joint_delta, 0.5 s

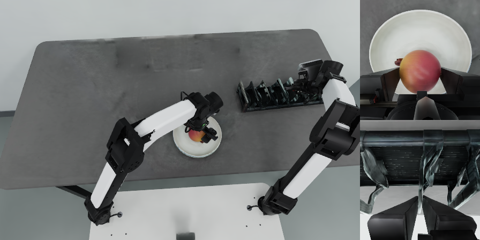R joints -29 115 88 -30 -18 -27, 466 -489 88, 59 4 -80, -7 100 0, 5. L joints -54 127 109 -66 -3 -7, 282 -60 60, 10 -7 -99, 72 70 2, 70. Camera -87 28 859, 47 -2 -88, -4 -100 0

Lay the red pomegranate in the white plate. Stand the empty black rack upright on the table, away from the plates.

R477525513530463475495 L500501500500500500488
